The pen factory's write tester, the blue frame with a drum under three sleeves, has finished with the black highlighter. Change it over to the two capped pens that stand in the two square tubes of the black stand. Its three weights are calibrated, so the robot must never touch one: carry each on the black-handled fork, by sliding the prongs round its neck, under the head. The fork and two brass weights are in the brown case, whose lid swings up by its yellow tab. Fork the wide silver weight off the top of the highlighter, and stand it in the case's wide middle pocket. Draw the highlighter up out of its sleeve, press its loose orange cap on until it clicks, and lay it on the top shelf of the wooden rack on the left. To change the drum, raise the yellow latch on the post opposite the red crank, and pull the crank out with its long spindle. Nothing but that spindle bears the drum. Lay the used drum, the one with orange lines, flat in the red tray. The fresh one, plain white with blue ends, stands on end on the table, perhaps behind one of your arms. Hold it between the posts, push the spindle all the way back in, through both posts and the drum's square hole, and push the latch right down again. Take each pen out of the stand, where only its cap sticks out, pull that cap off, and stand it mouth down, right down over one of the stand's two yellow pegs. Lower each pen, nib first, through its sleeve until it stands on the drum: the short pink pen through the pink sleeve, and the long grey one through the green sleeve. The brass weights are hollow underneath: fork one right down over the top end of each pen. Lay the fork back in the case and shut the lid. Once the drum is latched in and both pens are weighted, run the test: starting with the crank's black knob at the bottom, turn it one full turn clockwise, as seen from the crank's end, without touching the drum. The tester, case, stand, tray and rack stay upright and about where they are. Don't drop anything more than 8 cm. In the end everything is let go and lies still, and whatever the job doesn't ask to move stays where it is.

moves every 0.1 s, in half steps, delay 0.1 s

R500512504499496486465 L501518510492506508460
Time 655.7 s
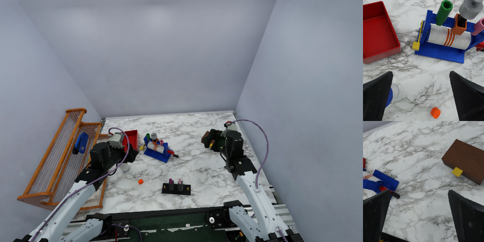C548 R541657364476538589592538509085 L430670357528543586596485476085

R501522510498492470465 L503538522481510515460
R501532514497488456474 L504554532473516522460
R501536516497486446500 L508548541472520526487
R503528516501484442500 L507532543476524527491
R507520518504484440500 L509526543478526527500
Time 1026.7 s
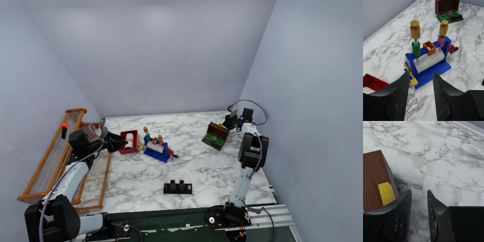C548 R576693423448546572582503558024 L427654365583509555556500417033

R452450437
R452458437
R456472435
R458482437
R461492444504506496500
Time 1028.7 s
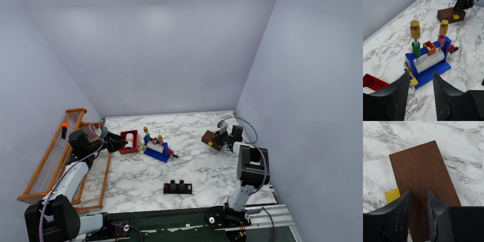C548 R556700396447546571581502559024 L427654365583509555556500417033

R503536476484508497500
R503536476484508497500
R504536474484508497500
R504536474484508497500
R504536474482508497500
R504534474482508497500
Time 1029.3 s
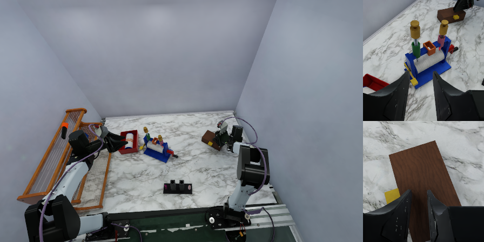C548 R556701396447546572581502559024 L427654365583509555556500417033

R503534476482508497500
R504534474482508497500
R504534474482508497500
R500514472482506499512 L501526510493500510466
R494492468480504501512 L503552518487498519466
R490464473488502501510 L502574528482496525477
R491436485498500502500 L502584532480496531500
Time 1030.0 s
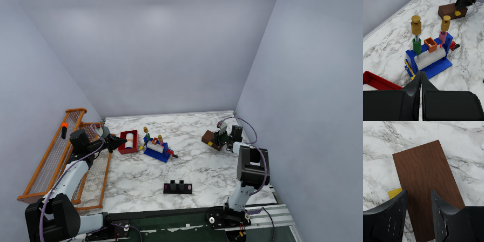C548 R555700395446547570581504559035 L427657366582513556556499417000

R488412501510498501500 L502586528480496531500
R466416496518492503500 L500586530480496535500
R441430480522484505500 L500586530482494535500
R432452470520480507500 L500576526484496533500
R425480453516478507500 L505566524488496525500
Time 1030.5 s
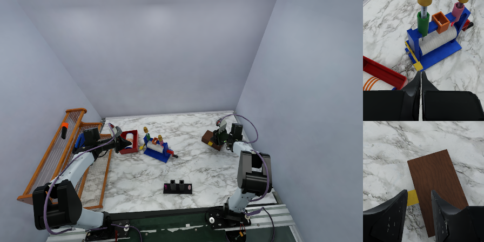C548 R550692392443545569578504562036 L428673371577534554558497419000

R427494450512478509500 L507552524493498520500
R429494450512480507500 L510540527497498516500
R425488449513478509500 L514534527501500512500
R425486451515478509500 L518528529506500508500
R427486452515480509500 L518522531508500506500
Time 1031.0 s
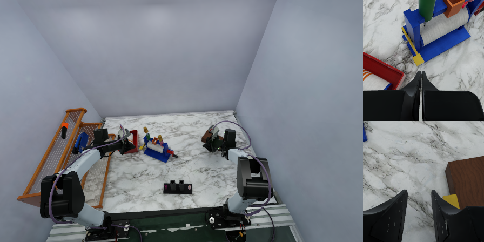C548 R536696381432542561569506572036 L430685373573546551559496419000

R425488451515478509500 L514514527508500502500
R423484453517478509500 L509510517
R426482458519478511500 L505506510
R425482455519478511500 L504504506
R425482455519478513500 L504506504
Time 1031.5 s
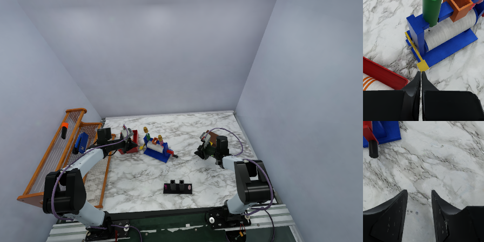C548 R522699370422537551557507582036 L432686376572545552559500419000

R426480458519480513500 L504508502
R430480464517482513500 L504508502
R439482474515486511500 L504508502
R449486481513488509500 L504508502
R461494486510492507500 L504508502
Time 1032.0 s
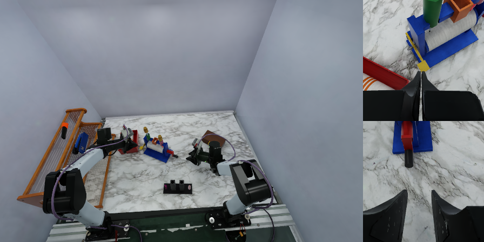C548 R508699362414529542544504589036 L432686377572545553559500419000

R475500490508496504500 L504508502
R480502499506500504500 L504508500
R484502505506502502500 L504508500
R483504509 L504506498
R483504511504504502500 L502506496
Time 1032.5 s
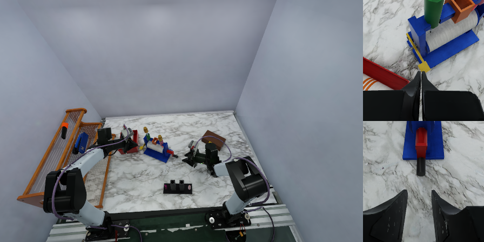C548 R503699360411526537539503592036 L432686377572545553559500419000

R485502515504506502500 L502506496
R485500519504506500500 L502506496
R489494519506506500500 L502506496
R493488522508508500500 L502506496
R495484524508508502500 L502506496
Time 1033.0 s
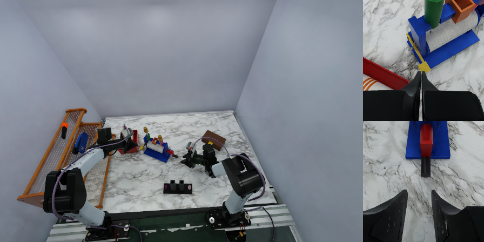C548 R500702359411527536538505592036 L432686377572545553559501419000

R497484522508508502500 L502506496
R497484522508506502500 L502504496
R497484520508506502500
R497484520508506500500
R497484518506506500500
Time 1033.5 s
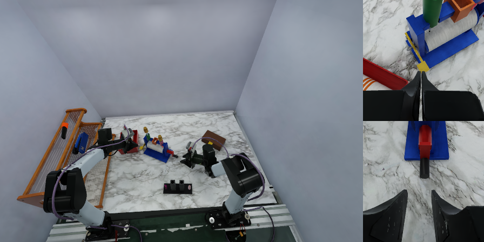C548 R500702359411526537539504592036 L432687377572545553559500419000

R499486518506506500500
R499486518506506500500
R499486518506506500500
R499486518506506500500
R499486518506506500500
R499486518506506500500
R499484518506504502500
R497484514506504502500
R497486512506502502500
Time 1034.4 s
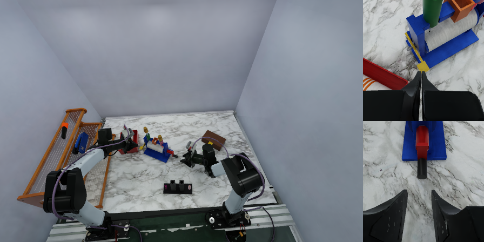C548 R500702360411526538541503591036 L432687377572545553559500419000

R498490508
R498490506
R498490506
R498492506
R498492504
R498492504
R498492504
R498492504
R498492504
R488498507 L506510504
R477504511 L510520507
R471508514 L515530509
R469512518 L517534513
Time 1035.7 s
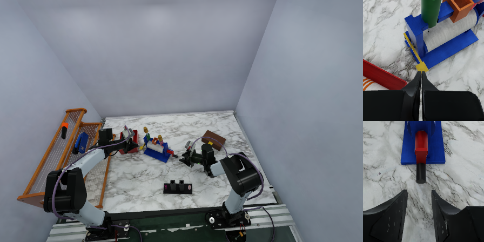C548 R498702361411525539541502591036 L433688377572546552559499419000

R473508520 L511534513500500500500
R475504521 L505528514
R481502517 L499522512502498502500
R485500515 L498518506500498502500
R487500513 L496518502498498502500
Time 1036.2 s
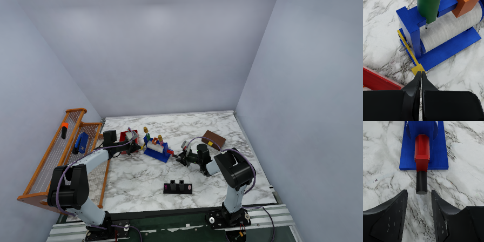C548 R493705363411525539541502591036 L436694377572547551558498419000

R487500511 L496524498494496502500
R487502511 L494528496492496502500
R487502511 L494534492490496503500
R491502510 L494534492490496503500
R496498508 L494534492490496503500
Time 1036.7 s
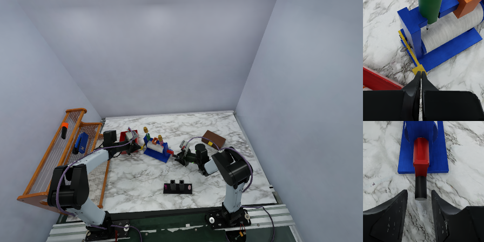C548 R491705365411525539541502591036 L436694378572546551559498419000

R498498506 L494534492490496503500
R498496506 L494534492490498503500
R498496506 L495534490490498503500
R498498504 L495534490490498503500
R498498504 L495534490490498503500
R498498504 L495534490488498503500
R498498504 L495534490490498503500
R498498504 L495534490490498503500
R498498504 L495534490488498503500
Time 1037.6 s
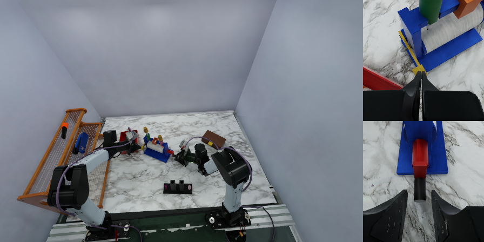C548 R491705365412525540541502591036 L436694378572546552559498419000

L495534490490498503500
L495534490490498503500
L495534490490498503500
L495534490490498503500
L495534490490498503500
L495534490488498503500
L495534490488498503500
R500500500500500500464 L495534490488498503500
R500500500500500500464 L495534490490498503500
R500500500500500500476 L495534490488498503500
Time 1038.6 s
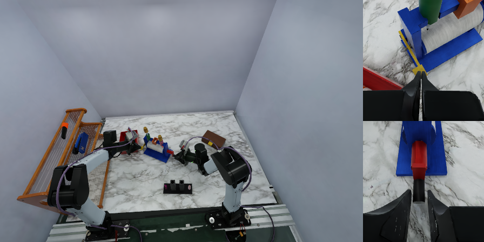C548 R490705365412524540541502591020 L436694378572546552559498419000

R500500500500500500485 L495534490488498503500
R500500500500500500485 L495534490488498503500
R500500500500500500485 L495534490488498503500
L495534490488498503500
L495534490488498503500
L495534490488498503500
L495534490488498503500
R496502498 L495534490488498503500
R492502496 L495534490488498503500
R490502491 L495534490488498503500
R489504487 L495532490488498503500
R487502481 L495534490488498503500
R485502475 L495534490488498503500
R484498471 L495534490488498503500
R486496469 L495534488488498503500
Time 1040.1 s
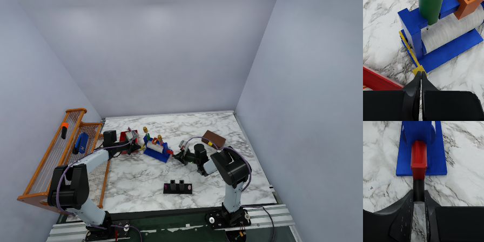C548 R490705365412525541543501590016 L435694378572546552559499419000

R486490467 L495534486486498503500
R486486463 L497534484486498503500
R486480463496494502490 L497534484486498501500
R488474463496494502490 L497534484486498501500
R490468465498492502490 L497534484486498501500
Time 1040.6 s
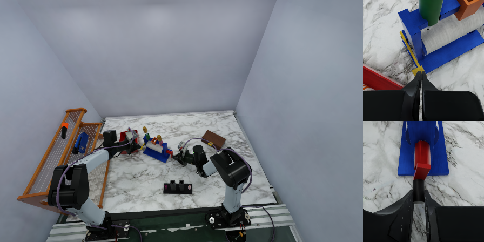C548 R489705364413525542544501590016 L435694379571546553560500420000

R490464469500492504490 L497534484486500501500
R492458473502492504490 L497534484486500503500
R495456480504494504490 L497534484486500501500
R497452484504494504490 L497534484486498501500
R499450490506496504490 L497534484486498501500
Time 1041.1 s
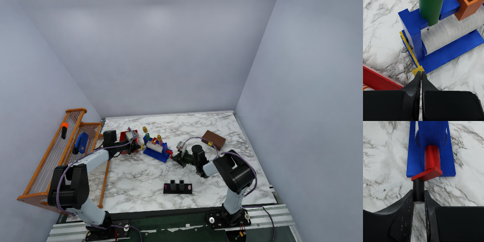C548 R487702361413527540543503590016 L435694379571546553560500420000

R502452496506496504490 L497534484486498501500
R504452500506498502490 L497534484486498501500
R506452506506498502490 L497534484486500503500
R506452508506498502490 L497534484486500503500
R507452512506498502490 L497534484486498501500
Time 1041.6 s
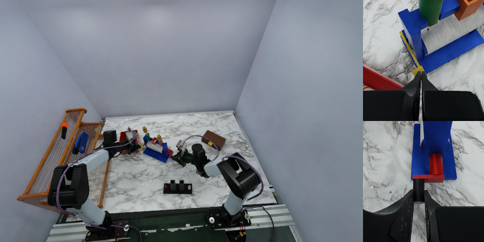C548 R487698360412527540542504591016 L435694379571546553560500420000

R509454515506498502490 L497534484486498501500
R511456517506496502490 L497534484486498501500
R511456519508496502490 L497534484486500503500
R513456523508496504490 L497534484486500503500
R513458525510498503490 L497534484486498503500
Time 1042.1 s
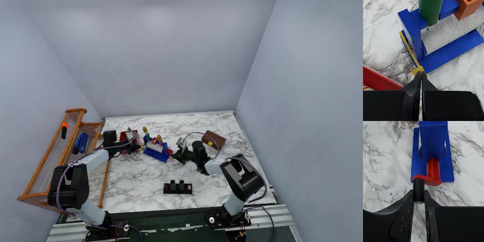C548 R487695361412527538541505591016 L435694379572546553559500420000

R512460527510498503490 L497534484486498501500
R512464527510500503490 L497534484486498501500
R514466529512500503490 L497534484486498503500
R514470529512500501490 L497534484486498503500
R514476529512498501490 L497534484486498503500
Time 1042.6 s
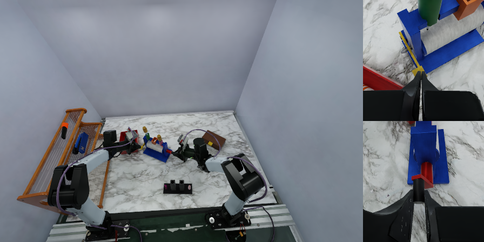C548 R489693364412527538541506591016 L435694379572546553559500420000

R512482527510498501490 L497534484486498503500
R514488529512498501490 L497534484486498501500
R514492529510498501490 L497534484486498503500
R512496529510498501490 L497534484486498503500
R512502529510498501490 L497534484486498503500
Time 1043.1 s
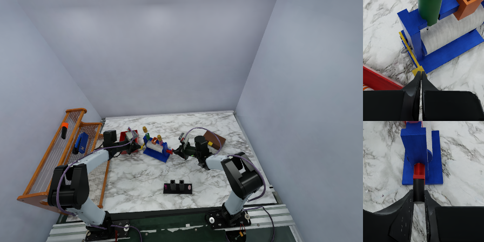C548 R490692368411526538541506591016 L435694379572546553559500420000

R512508527510500501490 L497534484486498501500
R511512523510500501490 L497534484486498503500
R511514521510500499490 L497534484486498503500
R511518519508500498490 L497534484486498503500
R509520515508500498490 L497534484486498503500
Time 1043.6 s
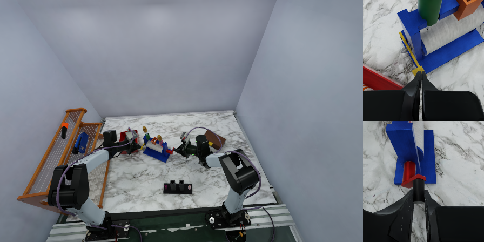C548 R492695371411525539541505591016 L435694379572546553559500420000

R507522512506500498490 L497534484486498501500
R506524508506500498490 L497534484486498501500
R506522504506498498490 L497534484486498501500
R504522502506498500490 L497534484486498503500
R504522500508498500490 L497534484486498503500
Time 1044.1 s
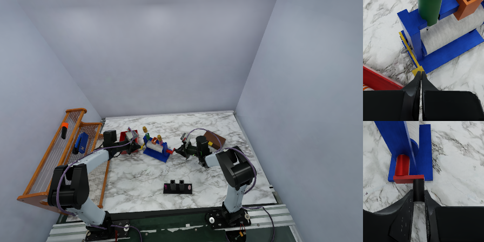C548 R492699372411525539541505591016 L435694379572546553559500420000

R502524498506500498490 L497534484486498503500
R502526494506500498490 L497534482486498501500
R501524490506502498490 L497534482486500501500
R499528486506500498490 L497534482484498501500
R499530484 L497534482486500501500
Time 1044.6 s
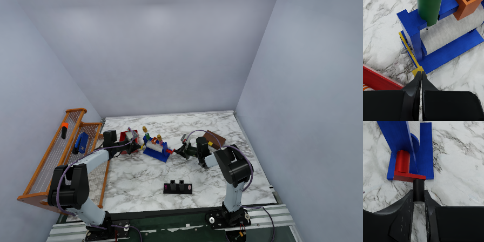C548 R492702372411523538540504592016 L435694379571546553560500420000

R497530480 L497534482484498501500
R495530478 L497534482484498501500
R494528474 L497534482484498501500
R494526472 L497534482486500501500
R492526467 L497534482486500503500
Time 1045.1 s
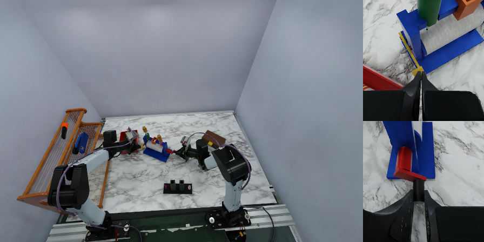C548 R492703371411522539541501591016 L435694379571546553560500420000

R490524461 L497534482486500501500
R488522459496498496490 L497534482484498501500
R490516461 L497534482484498501500
R490512463496498498490 L497534482484498501500
R492510465494496498490 L497534482486500501500
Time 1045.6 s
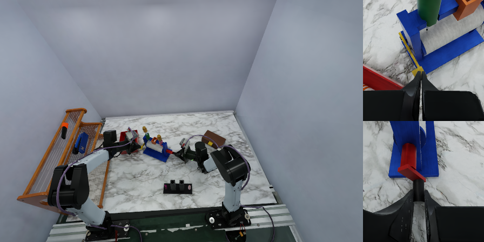C548 R491704369412523542543500590016 L435694379571546553560500420000

R494510468494496498490 L497534482486500501500
R494508472494496498490 L497534482486500501500
R494508472494496498490 L497534482484500501500
R494508472494496498490 L497534482484498501500
R496508472494496498490 L497534482484498501500
R494508472494496498490 L497532482484498501500
R494508472494496500490 L497534482486500501500
R492506467494496500490 L497534482486500501500
R490504465494496500490 L497534482486500501500
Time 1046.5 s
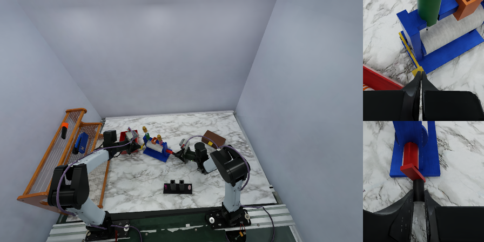C548 R490705369412523542543500590016 L435694379571546553560500420000

R488500461494496500490 L497534482484498501500
R488498459494496500490 L497532482484498501500
R486496459494496500490 L497534482484500501500
R486492459494496500490 L497532482486500501500
R490490465494494500490 L497532482484500501500
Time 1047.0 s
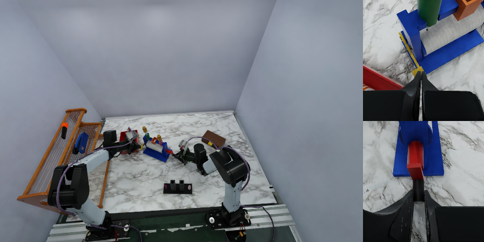C548 R489705367413524542544500590016 L435694379571546553560500420000

R492490467494494500490 L497534482484500501500
R494490472496494502490 L497532482484500501500
R494490474498494502490 L497532482484500501500
R494490474498494502490 L497532482484500501500
R493490476498494502490 L497532482484500501500
